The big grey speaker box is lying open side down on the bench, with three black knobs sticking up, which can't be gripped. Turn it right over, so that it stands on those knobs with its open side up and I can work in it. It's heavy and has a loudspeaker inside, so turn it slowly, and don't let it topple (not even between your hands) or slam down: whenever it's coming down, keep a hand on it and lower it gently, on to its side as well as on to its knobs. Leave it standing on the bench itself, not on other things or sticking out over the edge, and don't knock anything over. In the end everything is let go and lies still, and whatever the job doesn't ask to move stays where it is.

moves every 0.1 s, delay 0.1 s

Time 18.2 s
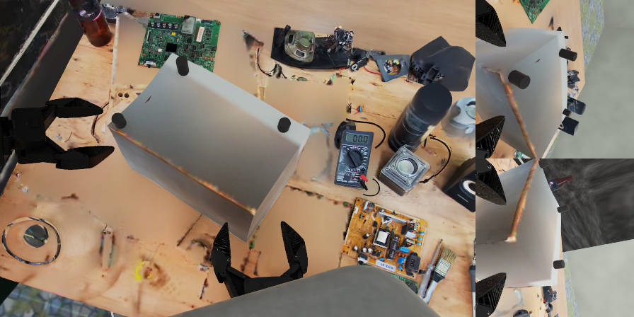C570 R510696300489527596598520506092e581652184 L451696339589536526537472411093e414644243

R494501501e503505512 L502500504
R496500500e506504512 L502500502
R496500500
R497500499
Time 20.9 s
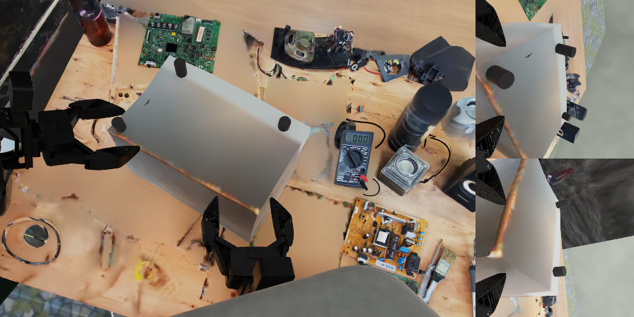C570 R506700312492527596598520503093e578658198 L461698340587539529541473413093e417648239

R499499503 L501500498
R499499503 L501500498
R498497501501496501500 L503501495499501498500
R496496500501493502500 L504502492498501497500
R495496501501495501500 L506502491499501497500
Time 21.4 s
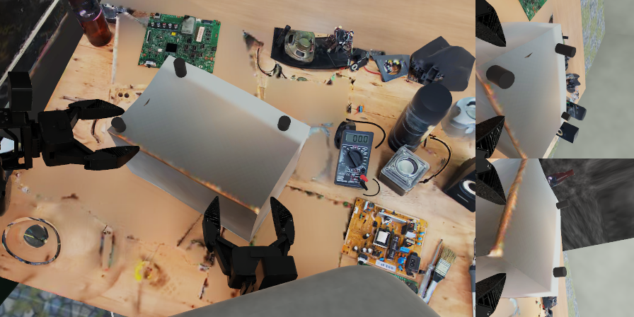C570 R506700312489527596598520506093e579658199 L460698340588538530541473413093e417648239

R494496503 L508502491
R493496503e502502510 L510502492
R491496504e502502512 L512502491
R491496501501497501500 L511502487499501499500
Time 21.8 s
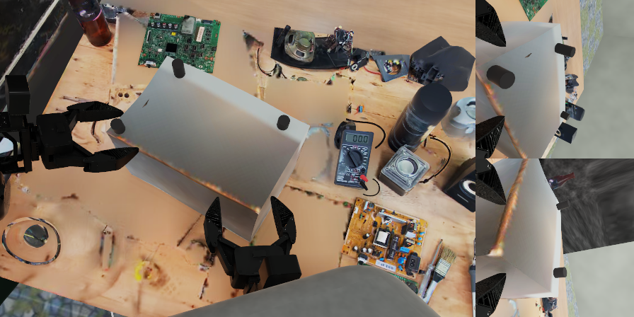C570 R507700312488527595598520507093e582657200 L460698339587537531543473414093e416648236

R490496498500495501500 L511502483
R490495494500494501500 L510502479499500498500
R491495492501493502500 L510501477499498497500
R491495488501491502500 L510501471499497497500
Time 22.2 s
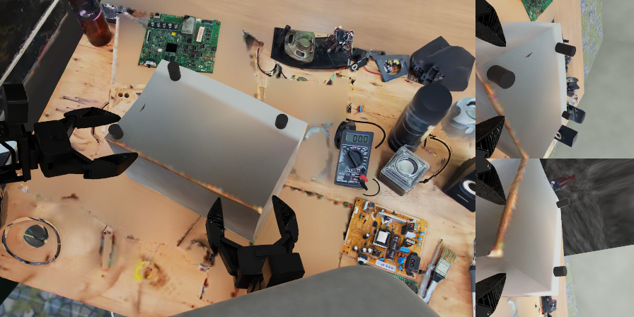C570 R507700311484527595597520511093e586657202 L459698335585538536547473416093e415650229

R491495486500490502500 L510502468500497497500
R491495485500490501500 L511502467501497497500
R491495485500491501500 L511501467501496497500
R491495485501491502500 L512501468501496496500
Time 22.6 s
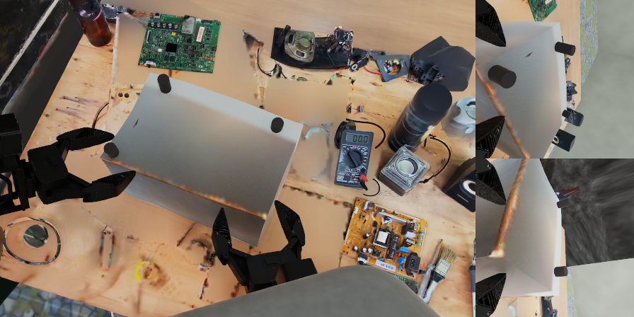C570 R508700307475528593596519520093e592654201 L458698326582536545555475420093e415652215

R491494484501490502500 L513501468501496496500
R492495484500490502500 L514502468502496496500
R492494484500490502500 L514502468502496496500
R492494484500491502500 L515501468502496496500
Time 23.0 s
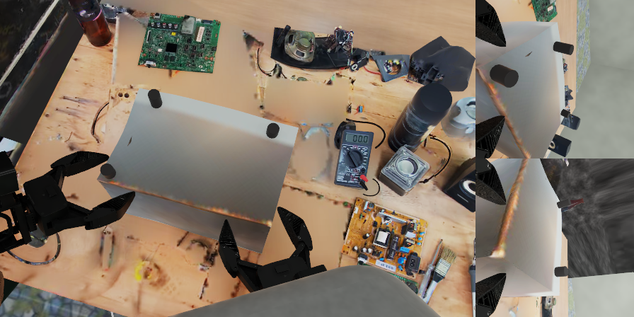C570 R509700304467528590594519529093e598651201 L457698318578533553561477424093e417653202

R493494483500491502500 L515501468502496497500
R492494483500491502500 L516501469502496497500
R492494483500491502500 L516501469501497497500
R492494483500491503500 L516501470501497497500
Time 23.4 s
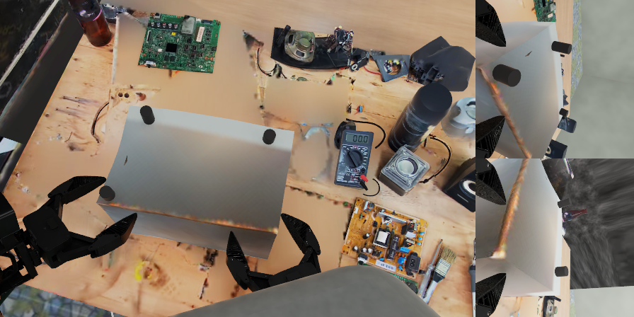C570 R511701299458528586591519538093e605648201 L458699308572529562569479430093e423651186

R493494482500490503500 L517501471501497497500
R493494482500491502500 L518501471501497498500
R493494481500491502500 L518501471501497498500
R493494481500491502500 L518500472500497498500e505484473
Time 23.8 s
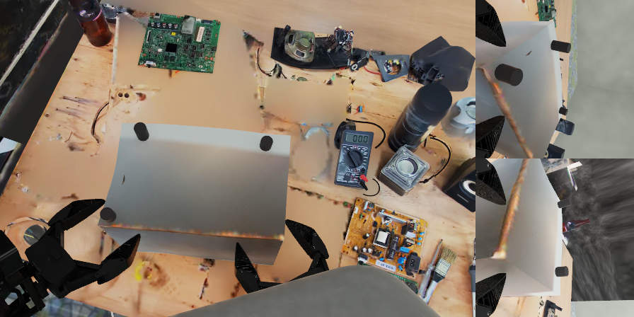C570 R512701295451528583587519545093e610644202 L459699300568528568573481435093e427648176

R493494481500491502500 L518500472499497497500e500482474
R494494481500492503500 L519500472499498498500
R494494482500492503500e507493495 L520500473499498498500
R495494482500492502500 L521500474500497498500
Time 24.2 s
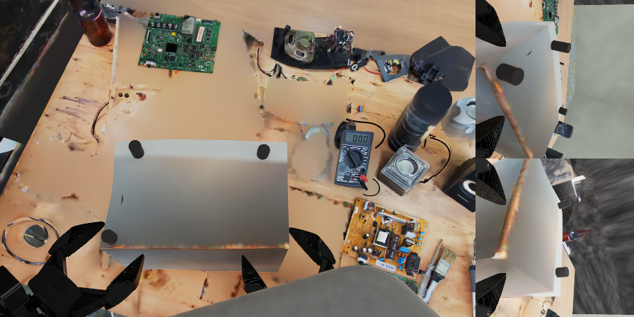C570 R514700290443528577582520553093e615640202 L460699290561528574579481442093e429642166

R496494482500492502500 L522500474500498498500e498482481
R497494482500492502500 L523500475499498497500e492480483
R497494483501493502500 L523500474499500498500
R495494487501495502500 L520499482
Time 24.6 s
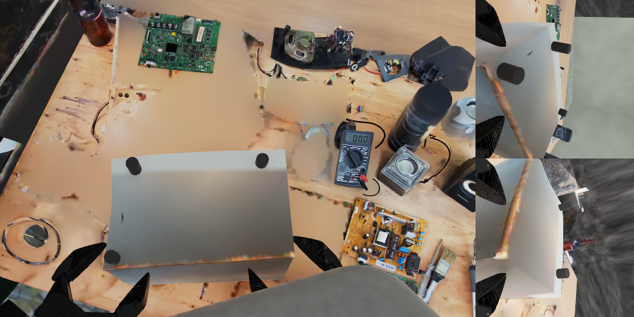C570 R515701286438528573578520559093e618637201 L462699283556527578583481448093e429636160

R494494487500495502500 L519499484500501498500
R494494486500495502500 L519499485500500498500e492489494
R494494486500495502500 L519499484e488488494
R492494488500496502500 L518500487499503498500
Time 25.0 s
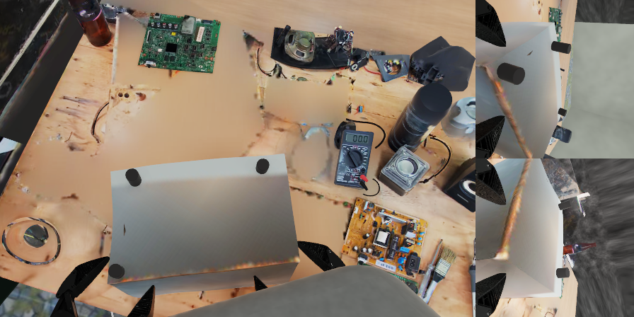C570 R517701283435528571576520562093e620635202 L464699278553527580585480451093e429632156

R492494489500496502500 L517499489
R492494488500496502500 L517499490500502498500
R492494488500496502500 L517499489e494494498
R491494488500497503500 L516500490500501498500e491494499
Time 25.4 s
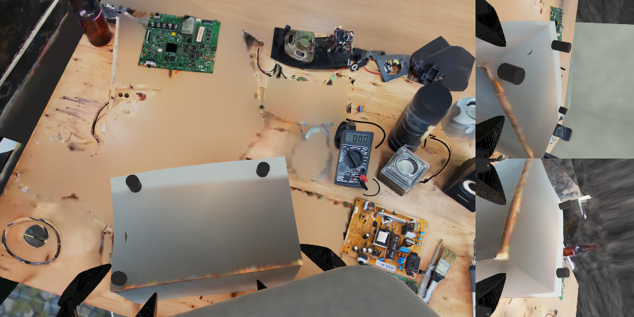C570 R518701282434528570575519563093e621634202 L465699276552527581585480452093e428630155

R490494489500497503500 L515500491
R491494488500497502500 L515500491499503499500
R491494487500496502500 L515500490499503499500
R490494488500496502500 L515499491500503499500
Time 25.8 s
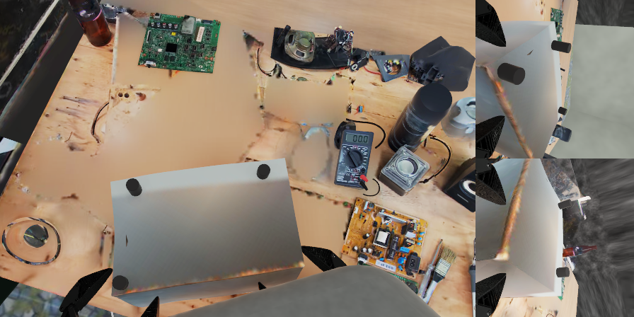C570 R519701281434528570575520563093e622633202 L465699274551527582586480453093e426629155

R490494490500497502500 L514499494500503498500
R489494490500497502500 L514500495500503498500e496499501
R489494490500497502500 L513500495500503498500
R489494491500497502500 L513500495500503499500
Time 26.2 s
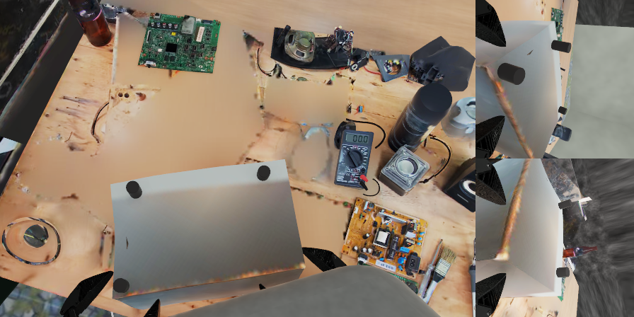C570 R519701281434528569575520563093e622633202 L465699274551526582586480453093e425628155

R489494491500497502500 L513500496499503499500
R489494491500497502500 L513500496499503499500
R489494491500497503500 L513500496500503499500
R489494491500497503500 L513500496500503499500
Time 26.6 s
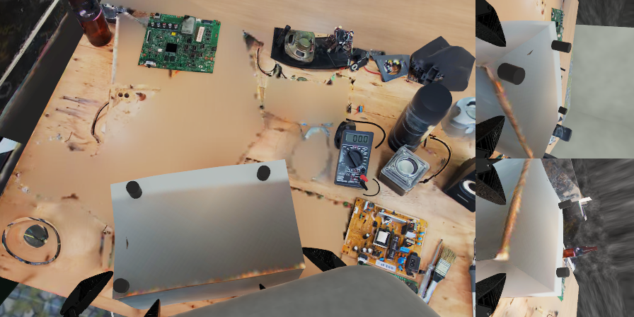C570 R519701281434528569575520563093e622633202 L465699274551527582586480453093e425628155

R489494491500497502500 L513500495500503499500
R489494491500497502500 L513500495500503499500
R489494491500497502500 L513499496500503499500
R489494491500497502500 L513499496500503498500
R489494491500497502500 L513500496500503498500
R489494492500498502500 L512498499500504499500
